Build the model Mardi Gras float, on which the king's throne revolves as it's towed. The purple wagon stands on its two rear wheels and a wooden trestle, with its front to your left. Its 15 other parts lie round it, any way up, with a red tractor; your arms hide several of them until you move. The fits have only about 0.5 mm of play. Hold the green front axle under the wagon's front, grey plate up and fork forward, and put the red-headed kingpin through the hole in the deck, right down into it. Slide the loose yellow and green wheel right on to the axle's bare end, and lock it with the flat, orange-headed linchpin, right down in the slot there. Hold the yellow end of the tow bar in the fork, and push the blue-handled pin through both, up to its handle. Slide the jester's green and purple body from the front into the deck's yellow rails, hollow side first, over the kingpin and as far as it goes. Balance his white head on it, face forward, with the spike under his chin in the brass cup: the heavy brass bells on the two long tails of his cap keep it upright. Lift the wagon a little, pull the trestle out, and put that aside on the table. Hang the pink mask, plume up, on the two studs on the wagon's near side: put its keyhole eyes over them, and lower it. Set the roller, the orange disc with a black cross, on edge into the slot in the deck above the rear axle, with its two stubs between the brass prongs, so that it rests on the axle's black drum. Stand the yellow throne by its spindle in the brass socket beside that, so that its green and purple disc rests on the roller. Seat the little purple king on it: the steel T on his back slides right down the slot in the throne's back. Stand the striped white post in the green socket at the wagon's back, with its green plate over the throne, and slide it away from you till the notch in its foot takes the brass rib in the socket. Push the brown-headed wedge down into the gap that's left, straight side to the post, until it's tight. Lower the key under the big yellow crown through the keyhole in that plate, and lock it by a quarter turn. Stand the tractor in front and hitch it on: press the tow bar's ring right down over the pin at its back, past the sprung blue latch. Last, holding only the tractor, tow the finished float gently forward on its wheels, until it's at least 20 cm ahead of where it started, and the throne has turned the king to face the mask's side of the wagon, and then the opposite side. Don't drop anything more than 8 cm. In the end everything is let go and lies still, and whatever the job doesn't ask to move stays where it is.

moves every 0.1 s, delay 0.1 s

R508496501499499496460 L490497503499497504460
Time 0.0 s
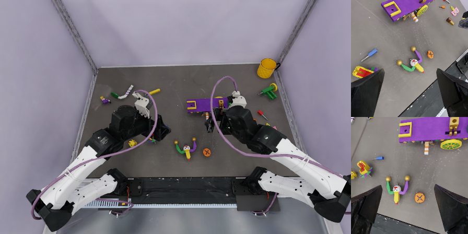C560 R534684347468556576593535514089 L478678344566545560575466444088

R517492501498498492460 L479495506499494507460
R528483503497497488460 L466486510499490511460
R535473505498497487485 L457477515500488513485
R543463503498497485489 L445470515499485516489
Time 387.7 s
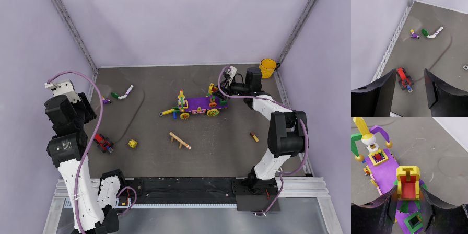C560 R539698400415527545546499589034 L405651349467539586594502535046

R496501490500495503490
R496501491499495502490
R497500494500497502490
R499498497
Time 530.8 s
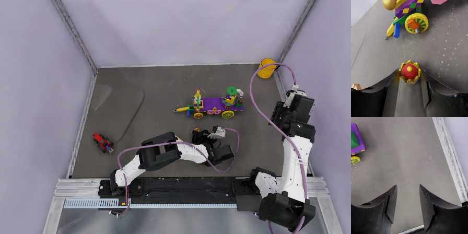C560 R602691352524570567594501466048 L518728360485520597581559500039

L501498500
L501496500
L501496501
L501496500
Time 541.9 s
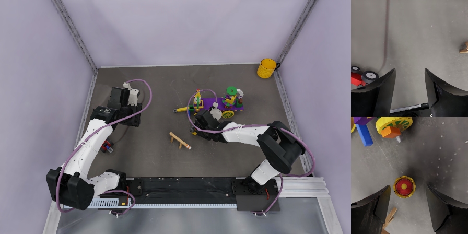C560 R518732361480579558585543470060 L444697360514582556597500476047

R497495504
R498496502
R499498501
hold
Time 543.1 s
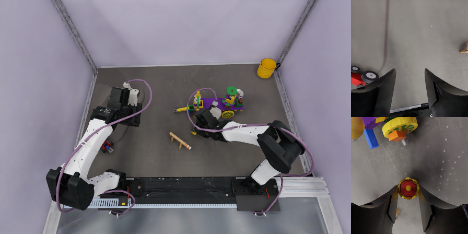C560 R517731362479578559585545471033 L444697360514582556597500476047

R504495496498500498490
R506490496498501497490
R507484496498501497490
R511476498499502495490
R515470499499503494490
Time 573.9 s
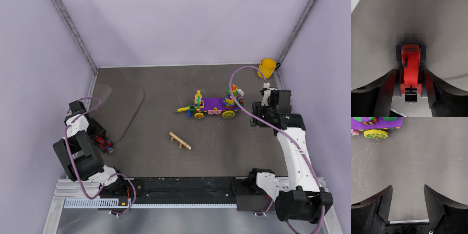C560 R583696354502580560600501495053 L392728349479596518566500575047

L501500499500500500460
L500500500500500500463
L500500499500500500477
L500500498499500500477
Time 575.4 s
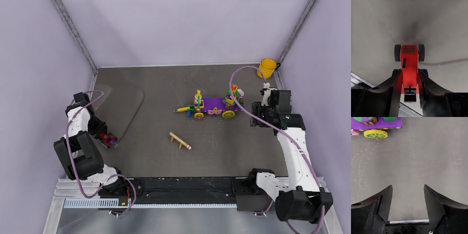C560 R583696354502580560600501495053 L400719352481598511557502582024

L555456539499471497490
L558461542500469498490
L560472544501468500490
L561480545502468501490
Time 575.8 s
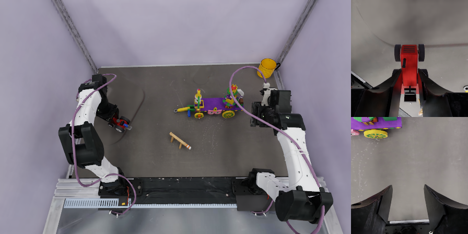C560 R583696354502580560600501495053 L417709367481598507539501592024

L562493545502469502490
L561501545503470503490
L558512544504473504490
L556518541505475504490
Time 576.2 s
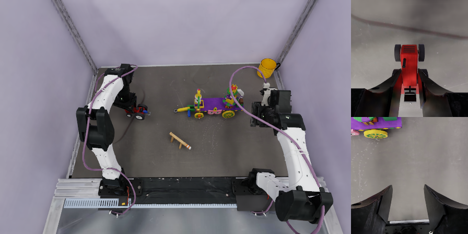C560 R583696354502580560600501495053 L438711382478598502518501598024

L548521534505481504490
L540521529505485504490
L526517520505490503490
L515513516505494502490
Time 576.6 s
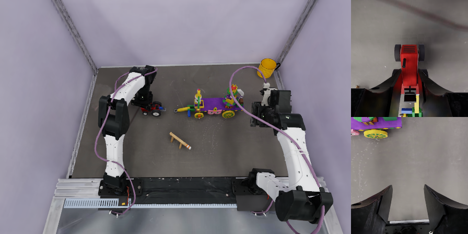C560 R583696354502580560600501495053 L454724391474597498503502600024

L506505509504497501490
L500501503503499501490
L500499502
hold
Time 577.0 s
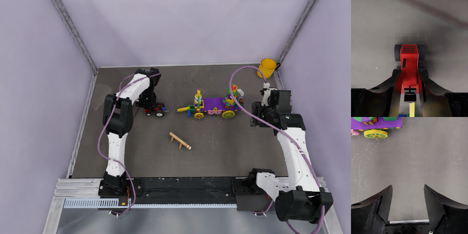C560 R583696354502580560600501495053 L457728393473596498500502600024

hold
hold
L499499501501499501521
L499499501501499501521
L499499501501499501520
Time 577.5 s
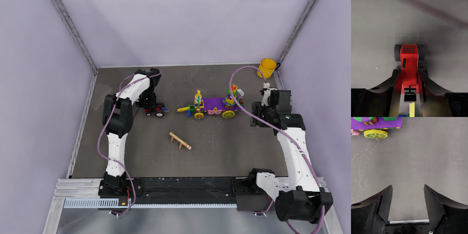C560 R583696354502580560600501495053 L457728393473596500500500600033

L499498499
L500498497
L500498496
L500498496
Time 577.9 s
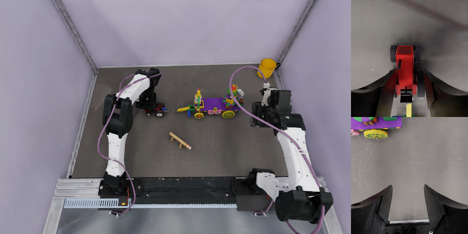C560 R583696354502580560600501495053 L457729394473596501499499600044

L500498496
L501494496
L502490496500501499500
L504484497502502499500
L506477499504503498500
L510467497505508496500
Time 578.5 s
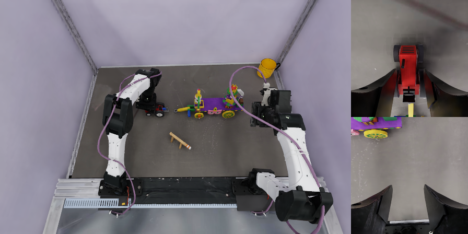C560 R583696354502580560600501495053 L457728393472596500499500600044

L512460495505512494500
L517458492501524491500
L522460489497534489500
L526464489495544486500
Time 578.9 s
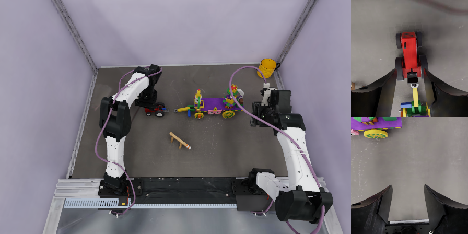C560 R583696354502580560600501495053 L459719392476597506510496599044

L529467488495551485500
L528471488496554485500
L528472489498555484500
L527475491500555484500
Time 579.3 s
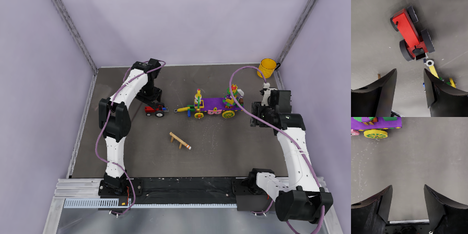C560 R583696354502580560600501495053 L465711389490599508550498587044

L525478493502555484500
L524483495504555485500
L523487497506555484500
L522491500509555484500
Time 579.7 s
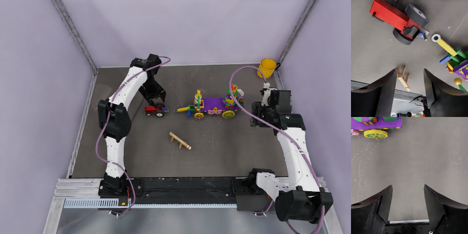C560 R583696354502580560600501495053 L470706387505599510584490554044

L522494503511555484500
L523497507514555483500
L524499511516555483500
L525503513518554482500
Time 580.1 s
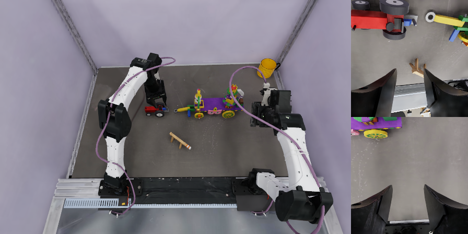C560 R583696354502580560600501495053 L473704386520598509597479509044

L525506514520554482500
L525511515521553482500
L526512516523553482500
L528512519526552481500
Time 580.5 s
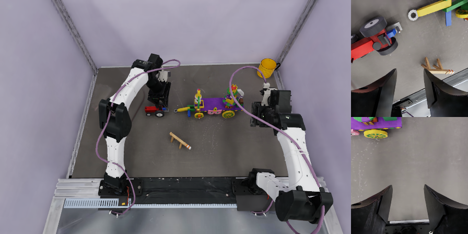C560 R583696354502580560600501495053 L476707387535594507588470462044

L529511521528552480500
L531511522530551480500
L532509523532550479500
L533511523533548478500
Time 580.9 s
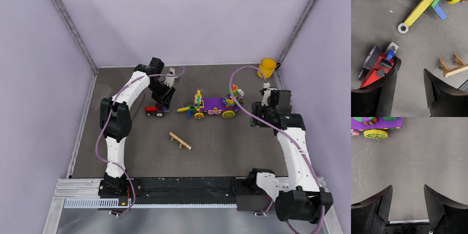C560 R583696354502580560600501495053 L480714390548588505559472424044

L534511522534547478500
L533509520531542479500
L532507519529537480500
L529505516524529482500
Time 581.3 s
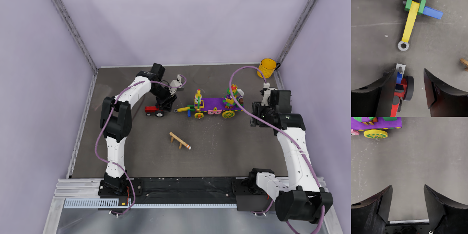C560 R583696354502580560600501495053 L485721393559581503522487403044

L526508512518522485500
L524508507511515488500
L524508504506509490500
L522506503503507491500
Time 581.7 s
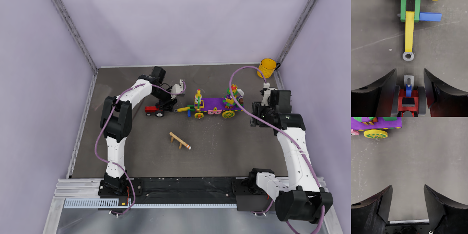C560 R583696354502580560600501495053 L488724394564576502505499400044

L518506502501505491500
L515504503500504492500
L513501503501504492500
L513501503501504492500
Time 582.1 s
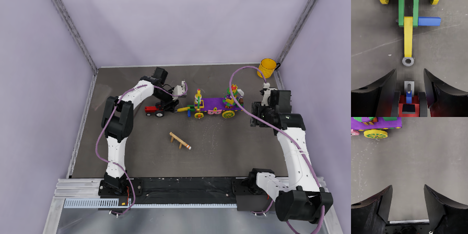C560 R583696354502580560600501495053 L490725394565576502503500400044

L513501503501504492500
L512500502500503492500
L509499501500503494500
L506498500500502496500
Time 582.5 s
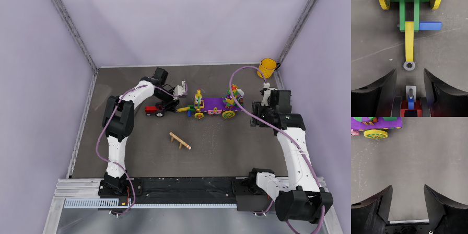C560 R583696354502580560600501495053 L492726395568573501501500400044

L503497500
L500498500
hold
hold
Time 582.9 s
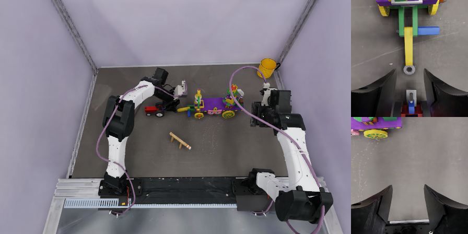C560 R583696354502580560600501495053 L494725395570571500499501400044

hold
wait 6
L503502503501499499488
L508504506501499497488
L510508506501499497491
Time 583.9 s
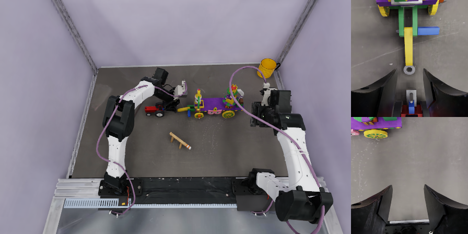C560 R583696354502580560600501495053 L494725395571571500499501400037

L513511505
L514514502
L517514499
L517514498
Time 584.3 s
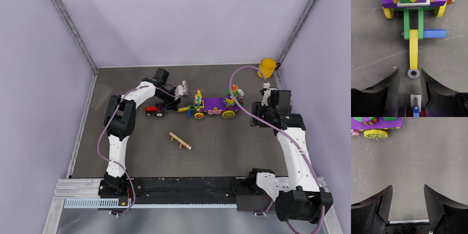C560 R583696354502580560600501495053 L495727397571570502500503400032

L517515497
L514516496498500500500
L512516495
L508512496
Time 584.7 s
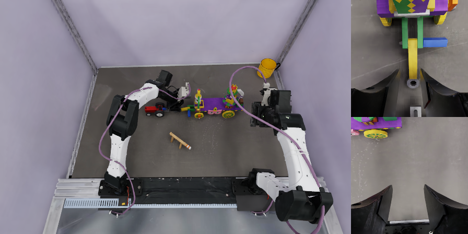C560 R583696354502580560600501495053 L499730397572569501499503400032

L506508498
L504506498
L503506498
L503506498
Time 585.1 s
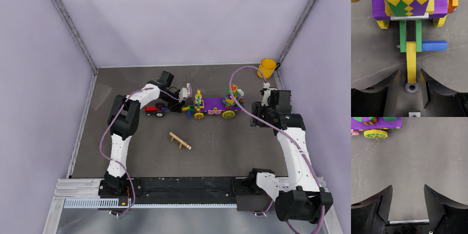C560 R583696354502580560600501495053 L500731396572569500498502400032

L503506498
L502505498
L502505499
L500504500
